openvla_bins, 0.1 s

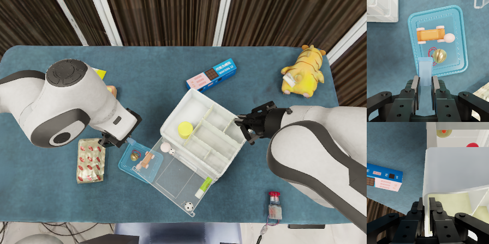R 158 -4 644, -51 -8 86, -59 75 -28, 5. L -178 44 724, 10 41 91, -58 77 -28, 12. Camera 845, -1 -35 -94

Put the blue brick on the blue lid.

128 128 128 128 128 128 0 126 130 136 128 128 128 1
